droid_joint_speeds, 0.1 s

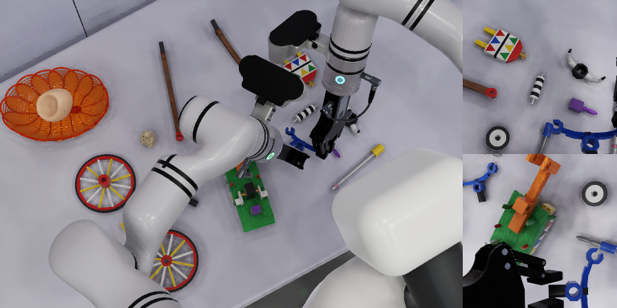R joints 48 109 -92 -62 -122 -106 188, 269 -113 96, -32 28 -91, 29 -88 -38, 13. L joints -59 -105 129 79 113 68 -180, 292 -64 98, -1 -42 -91, -90 -39 19, 20. Camera 14 224 1205, 28 -17 -94, -53 -85 0

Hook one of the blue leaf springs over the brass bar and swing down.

[0.00, 0.00, 0.00, 0.00, 0.00, 0.00, 0.00, 1.00, 0.01, -0.01, 0.01, -0.02, 0.00, -0.01, 0.02, 0.74]
